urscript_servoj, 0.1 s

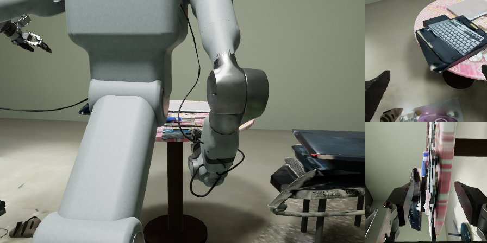R joints -108 77 21 91 88 -3 -47, 268 -131 10, 93 36 -2, -1 -3 -100, 52. L joints 127 -52 -108 -122 -49 34 53, 303 456 314, 77 -29 -57, -37 -93 -2, 100. Camera -937 -302 386, 95 16 -25, 17 -99 0
servoj([-1.8808, 1.3500, 0.3710, 1.5839, 1.5293, -0.0493, -0.8262]) # right
rq_move(123) # right
servoj([2.2228, -0.9125, -1.8899, -2.1259, -0.8557, 0.5942, 0.9306]) # left
rq_move(0) # left

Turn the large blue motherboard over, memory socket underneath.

servoj([-1.8479, 1.3346, 0.3371, 1.5627, 1.5678, -0.0395, -0.8278]) # right
rq_move(126) # right
